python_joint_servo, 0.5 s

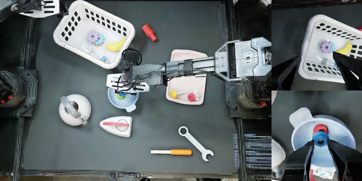R joints -2 25 3 1 48 93, 1 27 50, 0 22 -97, -8 -97 -22, 24. L joints 49 -22 37 3 45 -38, 253 254 192, 39 -31 -87, -14 -95 28, 61. Camera -200 -29 998, 21 1 -98, 1 -100 -1
right.servo_j([-0.029, 0.435, 0.056, 0.014, 0.830, 1.629])
right.gripper.move(0.024)
left.servo_j([0.862, -0.387, 0.646, 0.045, 0.781, -0.672])
left.gripper.move(0.061)

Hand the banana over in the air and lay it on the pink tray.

right.servo_j([-0.030, 0.435, 0.060, 0.016, 0.834, 1.618])
right.gripper.move(0.034)
